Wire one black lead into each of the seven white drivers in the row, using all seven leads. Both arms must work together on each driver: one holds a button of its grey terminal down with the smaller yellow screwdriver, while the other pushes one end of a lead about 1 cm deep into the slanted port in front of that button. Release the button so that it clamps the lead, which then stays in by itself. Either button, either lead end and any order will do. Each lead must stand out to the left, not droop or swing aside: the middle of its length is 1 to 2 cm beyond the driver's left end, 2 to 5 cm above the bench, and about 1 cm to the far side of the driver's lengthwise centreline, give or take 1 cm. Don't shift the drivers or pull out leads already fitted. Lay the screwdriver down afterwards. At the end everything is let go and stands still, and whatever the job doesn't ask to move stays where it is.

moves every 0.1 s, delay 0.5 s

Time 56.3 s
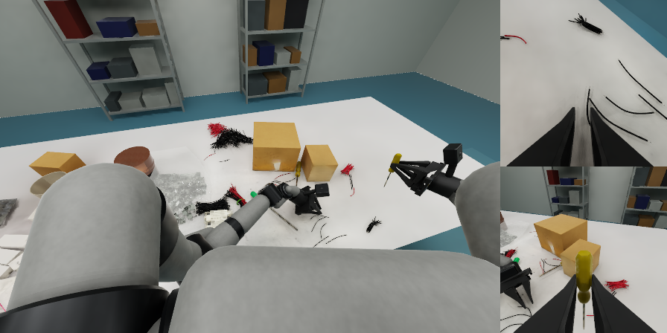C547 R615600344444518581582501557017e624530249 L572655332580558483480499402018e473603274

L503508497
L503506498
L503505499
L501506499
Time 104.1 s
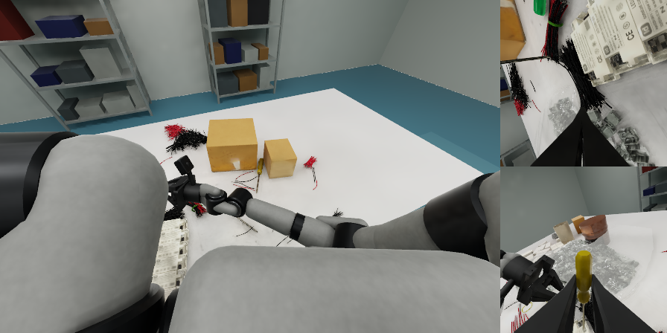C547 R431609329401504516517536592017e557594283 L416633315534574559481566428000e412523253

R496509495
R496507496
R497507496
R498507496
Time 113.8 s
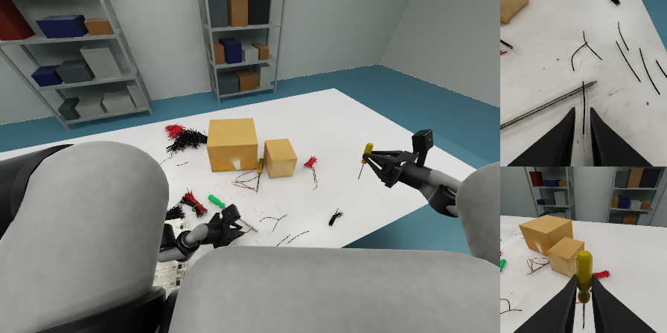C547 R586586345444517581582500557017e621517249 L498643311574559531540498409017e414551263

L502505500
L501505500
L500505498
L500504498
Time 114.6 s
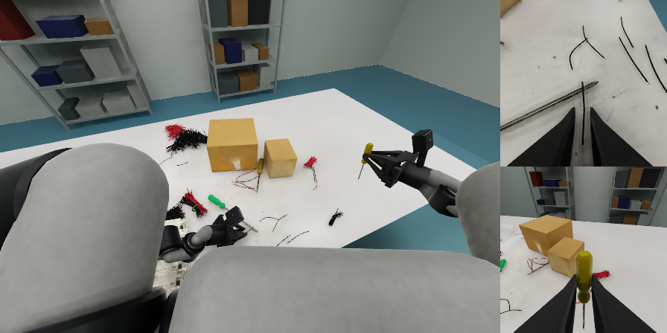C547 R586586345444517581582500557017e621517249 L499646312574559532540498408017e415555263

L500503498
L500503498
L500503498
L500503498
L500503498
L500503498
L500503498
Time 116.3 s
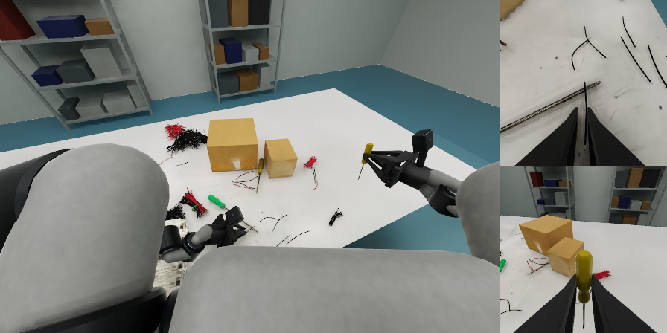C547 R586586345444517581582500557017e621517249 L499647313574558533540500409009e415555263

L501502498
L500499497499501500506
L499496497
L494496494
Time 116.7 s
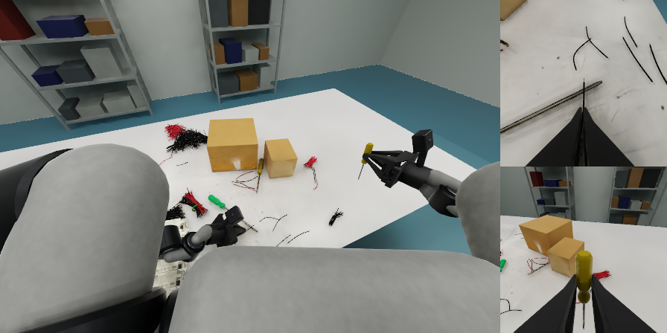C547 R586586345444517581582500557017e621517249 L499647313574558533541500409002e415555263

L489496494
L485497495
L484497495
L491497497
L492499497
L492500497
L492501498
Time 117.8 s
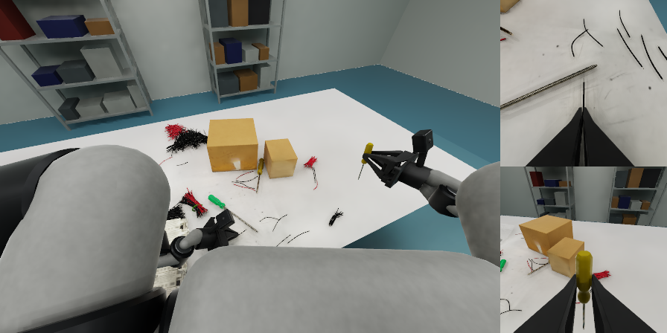C547 R586586345444517581582500557017e621517249 L492646309574559532541499409002e413550261

L498500502501500500512
L498499503
L498499504
L499499503
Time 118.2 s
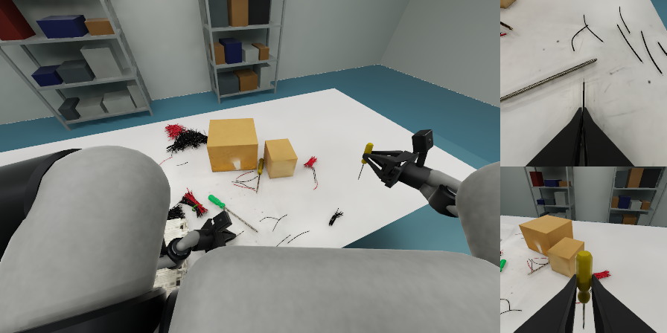C547 R586586345444517581582500557017e621517249 L491647308574559532541498409006e413550261

L499500502
L499498501
L498496501
L498492500
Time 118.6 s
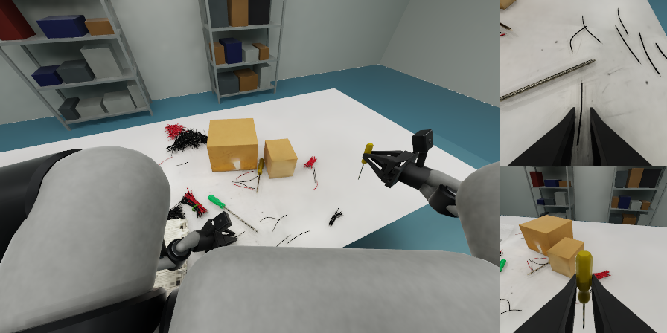C547 R586586345444517581582500557017e621517249 L491646308575559532540498409017e413549260

L498489500
L502490501
L502495501
L504497500
L504497500
L504497500
L504497500
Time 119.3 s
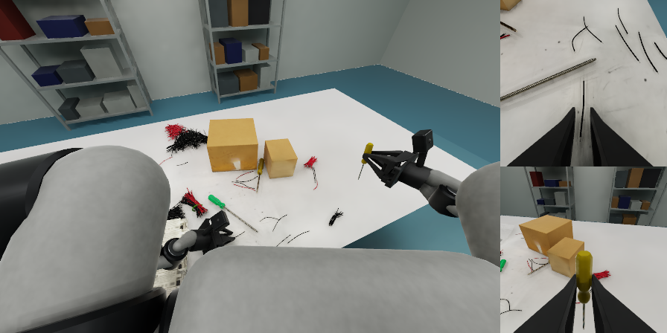C547 R586586345444517581582500557017e621517249 L489644308574559532540499409018e412548260

L502499500
hold
hold
hold
hold
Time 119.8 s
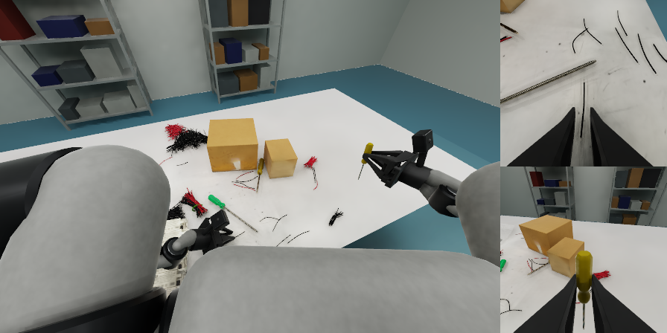C547 R586586345444517581582500557017e621517249 L490644308574559532540499409018e412547260

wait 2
L507504504
L514506508
L515507510
L510508509
L501506510
L496506509
L495505508
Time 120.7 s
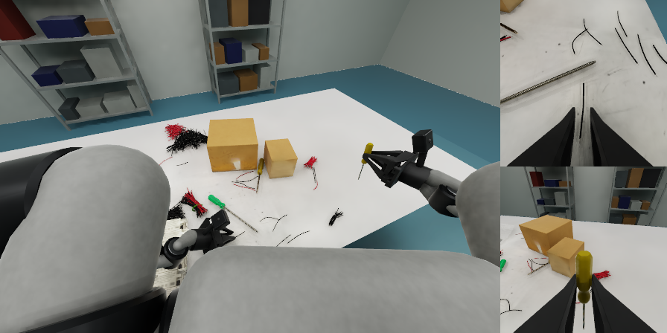C547 R586586345444517581582500557017e621517249 L491644308574559532540498409018e412548260

L495504508
L494501504501496501500
L493498500501492501500
L493497496500491501500
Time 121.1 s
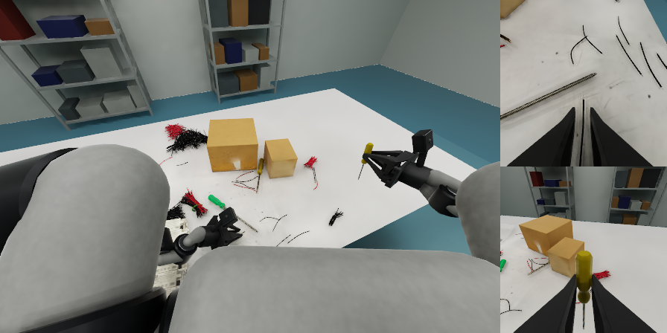C547 R586586345444517581582500557017e621517249 L495645311575558531540498408018e413551262

L494499492499493500500
L493502493500494501500
L494502493500495501500
L496501493500495500500
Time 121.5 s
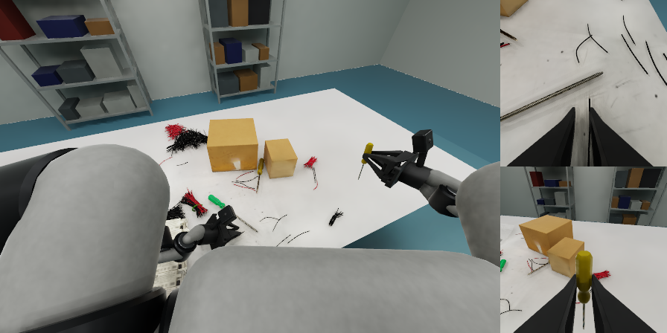C547 R586586345444517581582500557017e621517249 L494644313574558534542499409018e413551262

L496500493501495500500
L497501494500496500500
L498502496
L498502499
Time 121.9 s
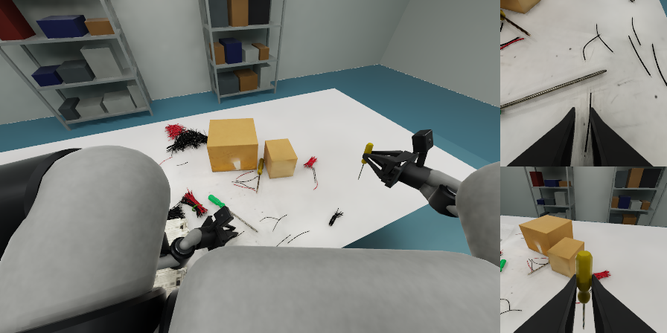C547 R586586345444517581582500557017e621517249 L491643311570559540550499414018e413549260

L499502500
hold
hold
L500502500
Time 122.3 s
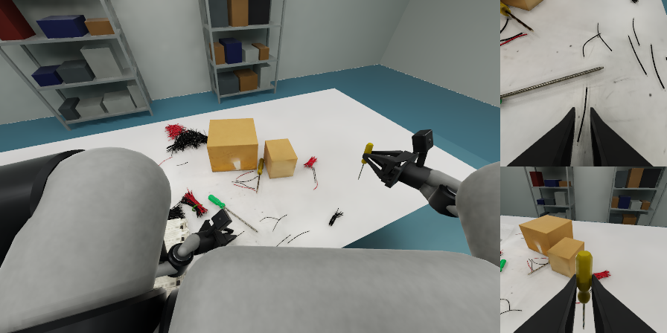C547 R586586345444517581582500557017e621517249 L490643309568559543554499416018e412548259

hold
hold
hold
hold
hold
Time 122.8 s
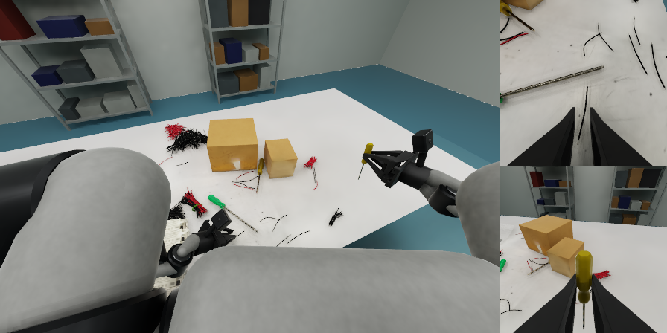C547 R586586345444517581582500557017e621517249 L490643309568559543555499416018e412548259

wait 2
L503497501500504500500
L506493503500508500500
L512487505500515500500
L513484510501519501500
L516487519502520501500
L520494522501521501500
L524499524501521500500
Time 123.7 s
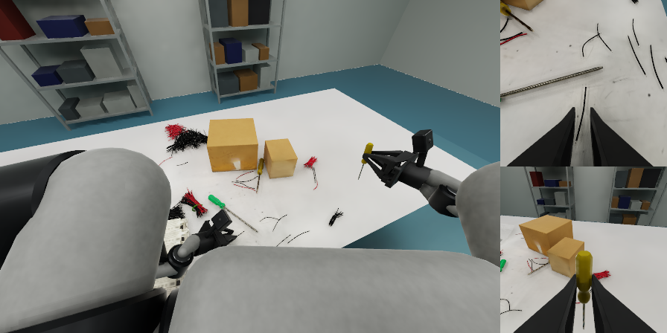C547 R586586345444517581582500557017e621517249 L491642308569559542553498415018e412547259

L522501526501520500500
L522502526501520500500
L522501525501520501500
L514501516500512501500
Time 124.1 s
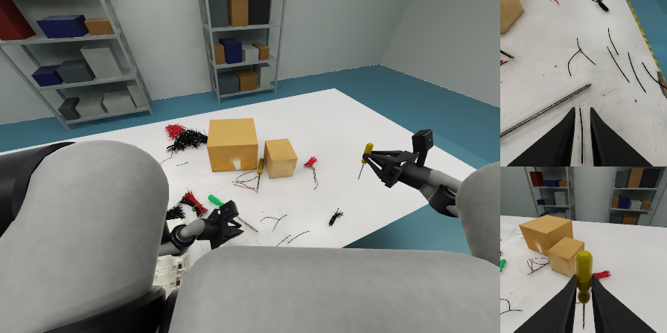C547 R586586345444517581582500557017e621517249 L498637311578558523530497405018e413546262

L514504512500509501500
L513509509500509501500
L513509512501508501500
L512505508500506500500
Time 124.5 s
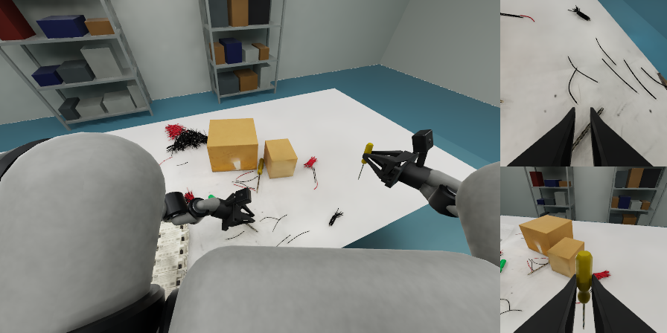C547 R586586345444517581582500557017e621517249 L508637321582558497498498400018e417555271

L507507504500503501500
L505508502
L504508502
L503509501
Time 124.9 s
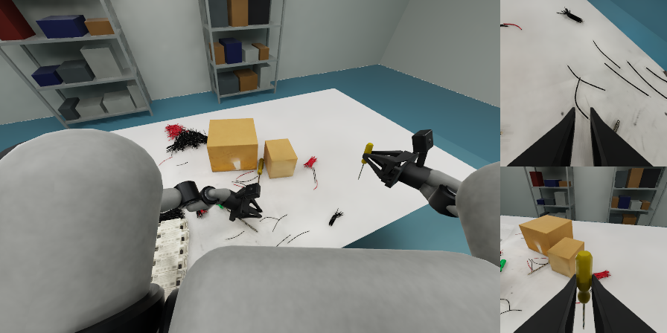C547 R586586345444517581582500557017e621517249 L514638324581558489488499401018e421560275

L502509500
L502510500
L502510501
L501508501
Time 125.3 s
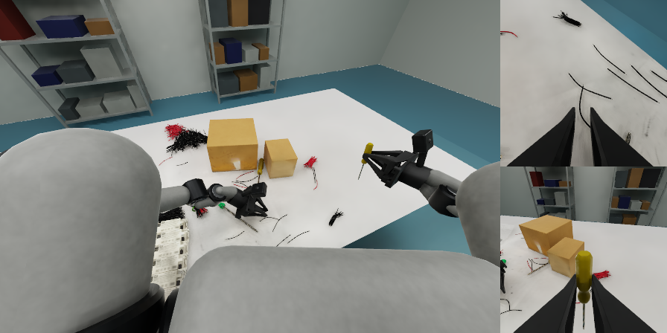C547 R586586345444517581582500557017e621517249 L518639326581557486484500401018e424564278

L499506501
L497505502
L496505502
L497505501
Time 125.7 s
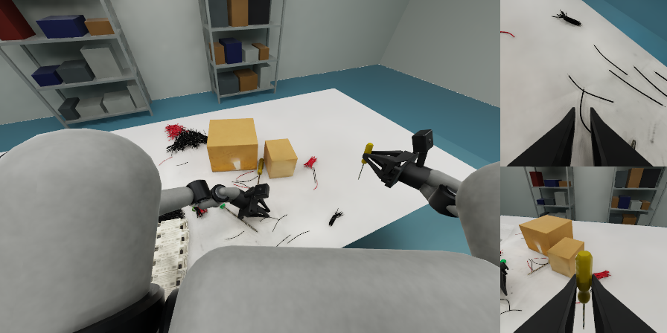C547 R586586345444517581582500557017e621517249 L520641325581557486483500401018e426565278

L498504501
L499502501
hold
hold
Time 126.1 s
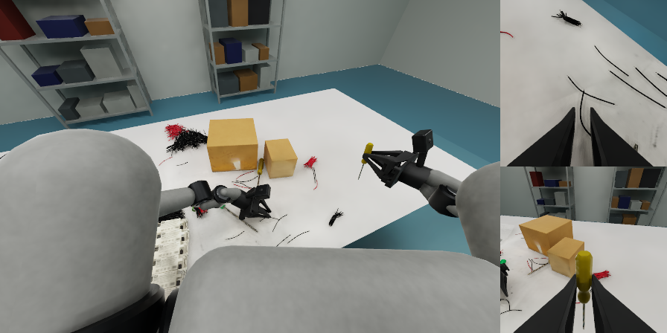C547 R586586345444517581582500557017e621517249 L521641325581557486483500401018e426566279

hold
hold
hold
hold
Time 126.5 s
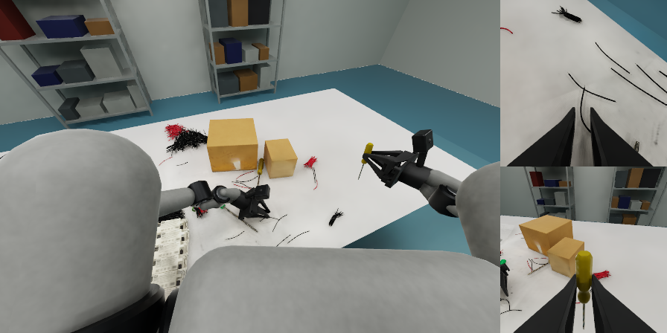C547 R586586345444517581582500557017e621517249 L520642326580558486484499401018e426566279

L502505501
L504508501
L505509501
L503506501
L503505501
L503507500
L503506500
L502505500
L501505501
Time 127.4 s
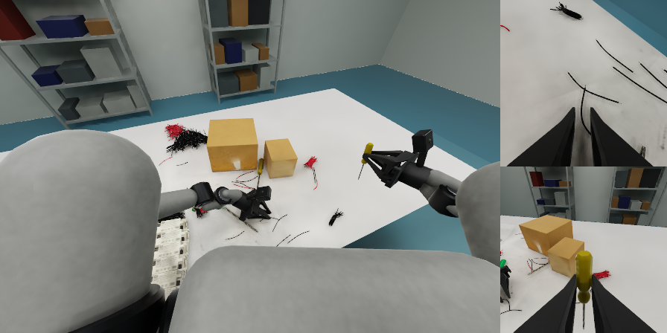C547 R586586345444517581582500557017e621517249 L521645326580558486484499401018e428568279

L501505501
L500506501
L500505500
L499505499
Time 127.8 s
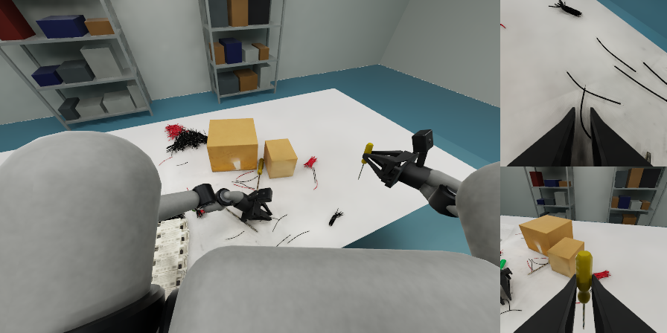C547 R586586345444517581582500557017e621517249 L522646325580559486483499401018e428569279

L499505499
L499505499
L499505499
L499504499
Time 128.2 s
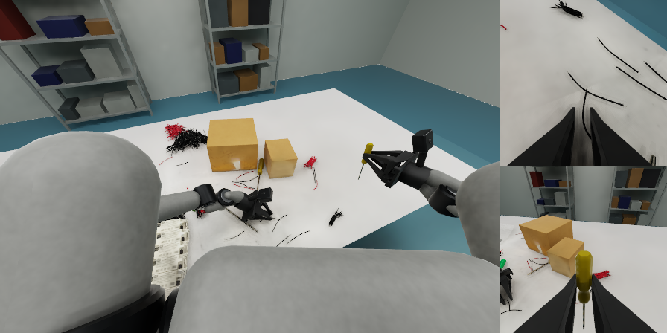C547 R586586345444517581582500557017e621517249 L523646326580558486483500401018e429570279

L498505499
L498505499
L498504499
L498504499
L498505499
L498504499
L498504499
L498503499
L498502499
L499501500499500501495
L500501500499500500495
L500500500500500500494
L500500500500501500495
L500500499500501500495
L500500500500500500495
hold
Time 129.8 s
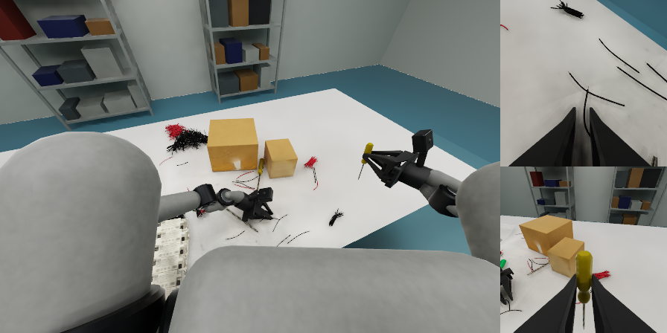C547 R586586345444517581582500557017e621517249 L523646327580558487484500401013e429570279

hold
hold
hold
L500500500500500500506
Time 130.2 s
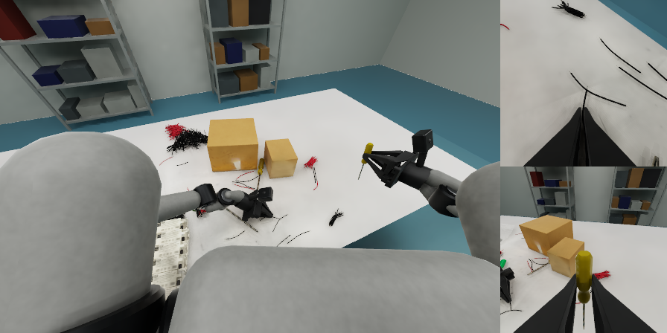C547 R586586345444517581582500557017e621517249 L523646327580558487484500401003e429570280

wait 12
L500499500
L500496500
L500492500
L502488500
L497479499
L491474496
L487481496
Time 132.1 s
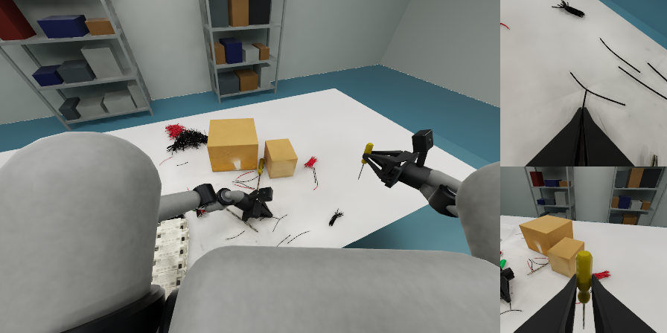C547 R586586345444517581582500557017e621517249 L522646326580558487484499401002e429570279

L489489497
L493492497
L496492498
L498492499
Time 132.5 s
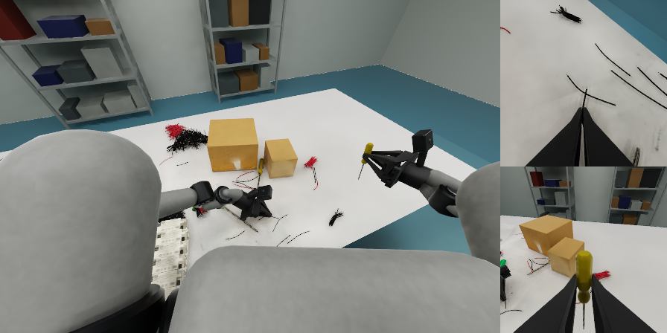C547 R586586345444517581582500557017e621517249 L520640324580558486484498401002e426566278

L499492498
L499492498
L498492499
L500493500
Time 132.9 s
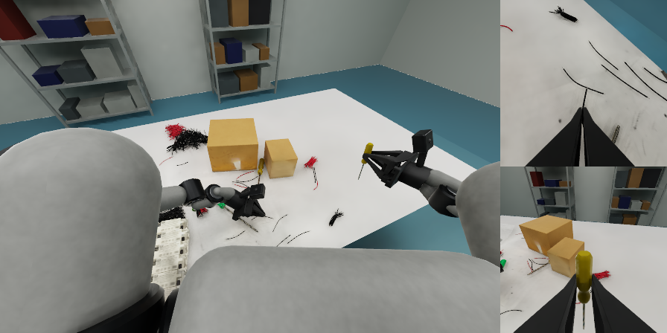C547 R586586345444517581582500557017e621517249 L515638323579560486484498401002e422561276

L503494500
L505495500
L505496501
L505496501
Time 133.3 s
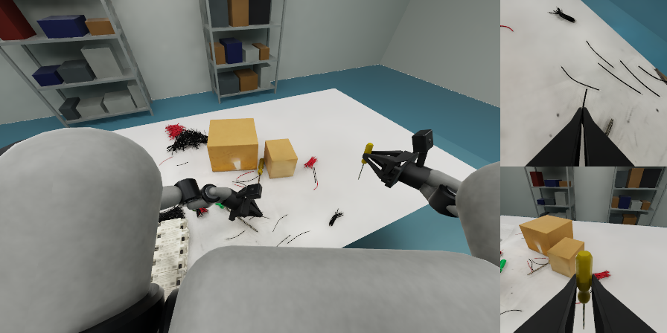C547 R586586345444517581582500557017e621517249 L512637322579560486484498401002e421559275

L505496501
L504497501
L503498501
hold
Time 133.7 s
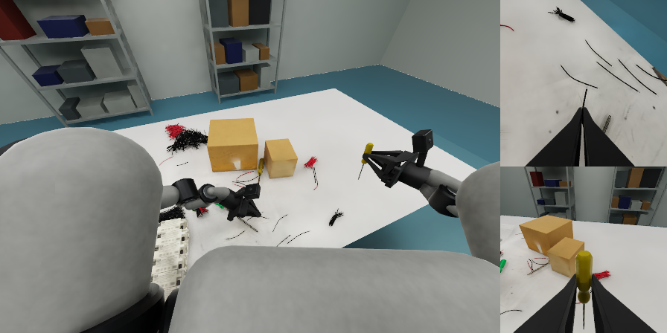C547 R586586345444517581582500557017e621517249 L512636322579560486484498401002e420558275

hold
hold
hold
hold
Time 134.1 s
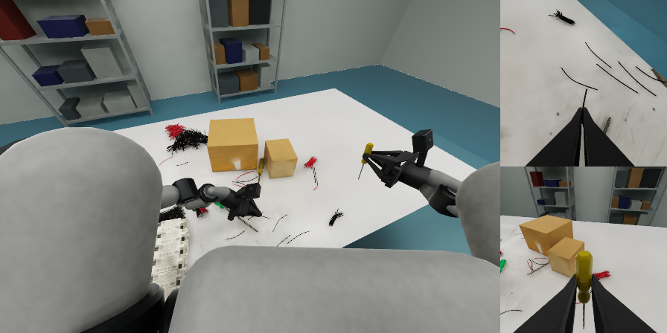C547 R586586345444517581582500557017e621517249 L512635322580559486484498401002e420557275

hold
L492499500501500501500
L484496500503500502500
L472494500505499504500
L464495498506499506500
L461496497506500507500
R495502500 L461498498506500507500
R491503499 L461499498506500507500
R487503499499499501490 L460500497506499507500
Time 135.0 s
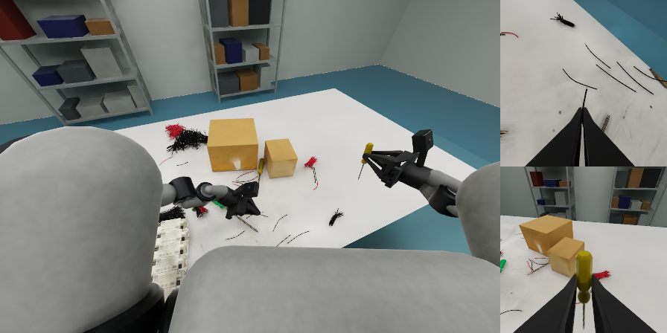C547 R586586345444517581582500557017e621517249 L508632322579560489484502401002e418553273

R491503499 L472502497504500505500
R482504499499498501490 L472503497504500505500
R471505498499497502490 L467503497506500506500
R464505498499495503490 L457504497507499507500
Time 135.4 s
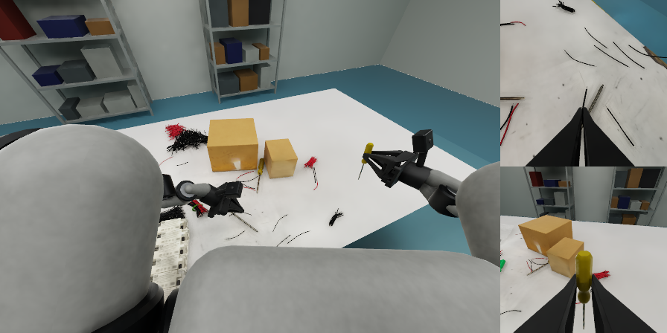C547 R586586345445517582583500556017e621517249 L495630322575566494484509402002e414545269

R477504499499497502490 L469504497504499505500
R476504499499497501490 L470505497503499506500
R469506498499496501490 L463505498505500507500
R461505497499495503490 L456505497506499507500
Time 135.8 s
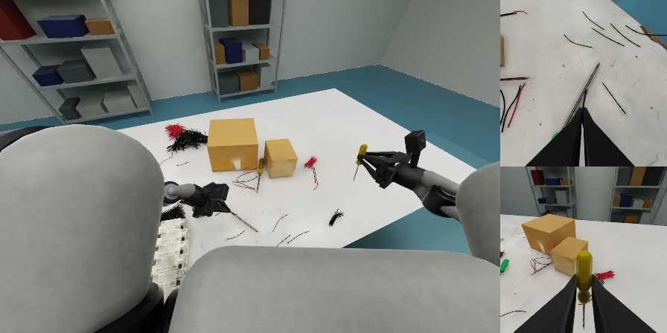C547 R581587345443518580582502558017e621518249 L484629322571570499484515403002e413538265

R474505498499498502490 L466506497504499506500
R474505498498497502490 L469505496504499506500
R468506498498496502490 L465505496506499506500
R461505497499495503490 L457506495506498507500
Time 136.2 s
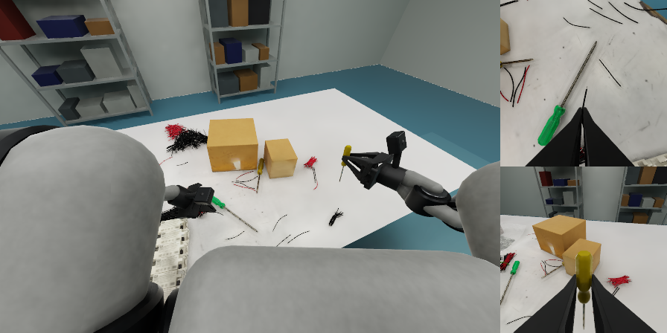C547 R570588344438518577578504562017e622522250 L473628321567574505483522404002e412532261

R474504498499497502490 L468506496503499506500
R475504499499497502490 L472505496505498506500
R469505498499497501490 L468504495509498506500
R460505497499496503490e495523513 L461505491509497507500
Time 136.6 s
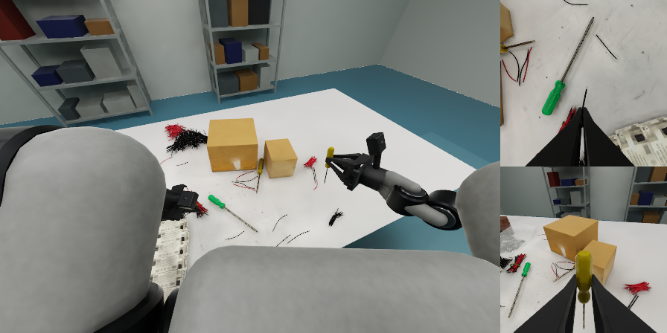C547 R556590344433518572574507567017e623528252 L460628321562577513482530406002e411527258

R473503498499497503490e495513511 L471506492504497505500
R476500502500496501490 L474507490505497505500
R470497503501496501490 L470506490508497506500
R461504498499495502490 L463507487509496507500
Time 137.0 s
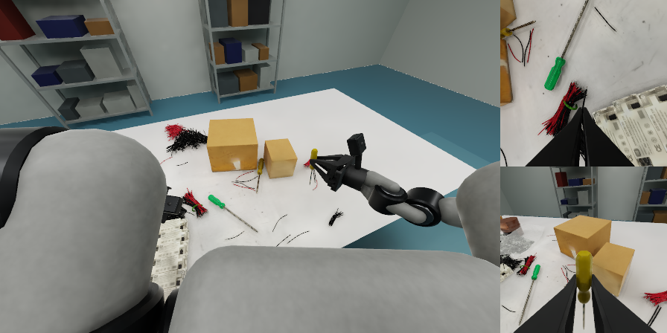C547 R546591343430518569571509570017e623534254 L450628321557579522482537409002e412524256

R474503498500497502490 L472506490505497506500
R475505498499498502490 L474507490505497506500
R471509498498497501490 L470506491508497506500
R461507496498495503490e487525518 L462507487509496507500
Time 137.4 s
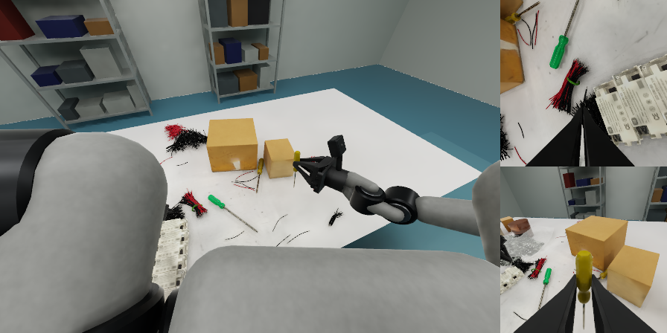C547 R532592342425517564566513574017e621542259 L438627320551579535484549414002e412521254

R474504497499497502490e491514513 L473507490505497506500
R475502499499497501490 L479508491503498505500
R470502501500497501490 L478507493505498505500
R461504498499495502490 L473510491506497506500
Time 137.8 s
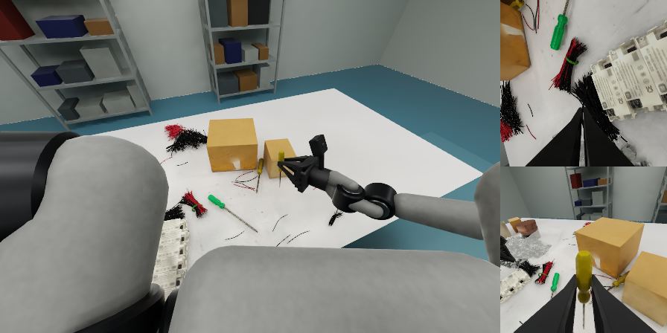C547 R521593342422516560562515577017e619549263 L428627318545576547484559420002e412520253

R474503498499497502490 L483509491504498504500
R475504497499497502490 L493510495
R469506497499496501490 L500508505503501501500
R461507496498495502490 L499508507504501502500
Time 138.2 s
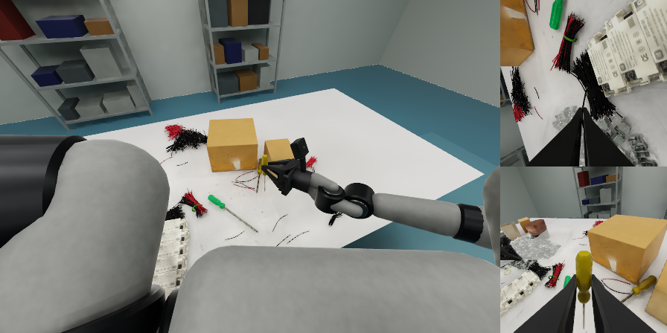C547 R511595341419515556558518579017e615556268 L420628317539574555484564425002e412520252

R473505497499497502490 L497511500
R474506498499497502490 L498512499
R469508498498497501490 L499507502
R461505497498495502490e473531509 L499507501
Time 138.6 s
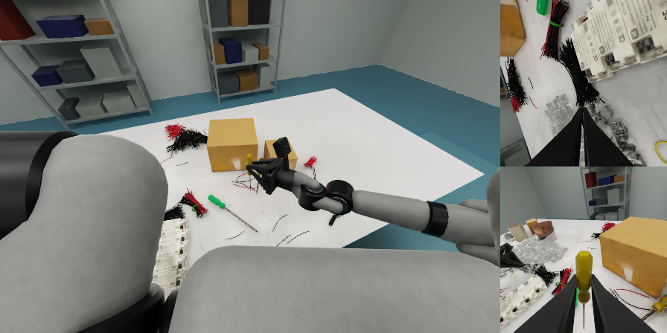C547 R499595341416514552554519582017e610563273 L415631313535573558485566426002e412522252

R473501496499497502490e482525503 L497506498
R475504496499497503490 L497505497
R469507496498496502490 L497505498
R460506494498494502490 L497504498
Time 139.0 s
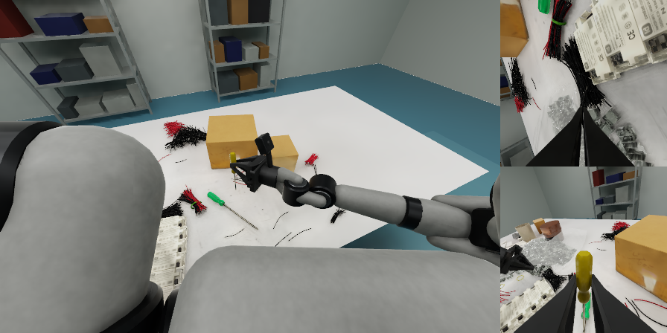C546 R484594339413514547549522584017e601570277 L414629315535572560484568428002e411520251

R472501494499495502490 L497504498
R473502493499495503490e479518501 L497504498
R469509493498495502490e474521500 L497503498
R462510491497494503490 L497503498
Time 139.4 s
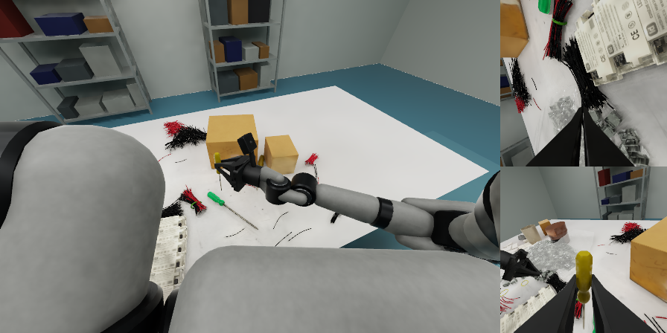C546 R475594339411512544546524586017e594576280 L415629315535572560484568428002e411521251

R474501492498495503490 L498503498
R475503491498495503490 L498503498
R470509488498494502490 L499502499
R462510485498493503490 L500502499
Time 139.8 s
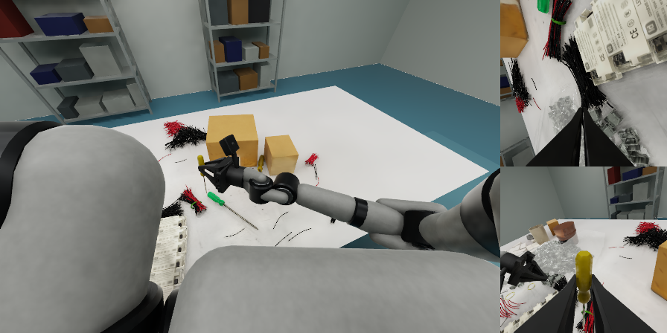C546 R462597338408511537539527588017e584582283 L414629315534572560483568428002e411521251

R474503489498495503490
R475503491498495503490
R469506489498493503490
R464508486498493504490e468512496
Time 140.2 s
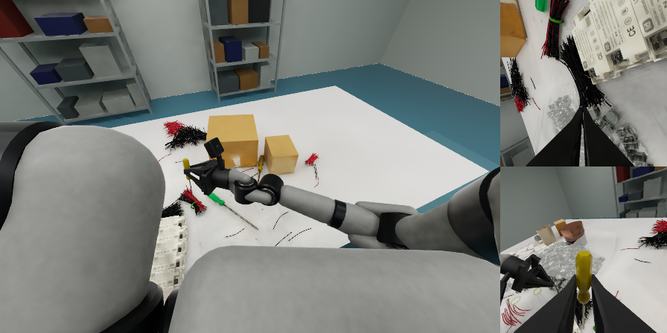C546 R451599336405509531532530590017e575587284 L414630314534573560482567428002e411521251

R474501488499495504490e478510495
R479503491498496503490
R480507494499496502490
R481508494499497502490
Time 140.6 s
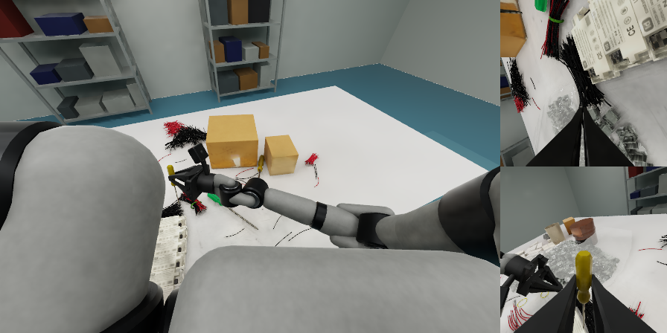C546 R441601333403508524525533591017e567589285 L414630314534573560482567428002e411521251

R483503493499497503490
R490500495
R494504497
R495507497
